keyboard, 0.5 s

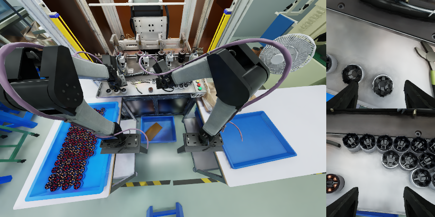R 3 480 458, -11 76 64, 99 1 15, 52. L -299 486 453, -22 83 51, 92 0 40, 51. Camera 565, 1 88 47, 100 -1 0

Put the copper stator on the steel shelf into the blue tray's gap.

R> d137 r4 k9 e13 L> d129 r1 w8 e13
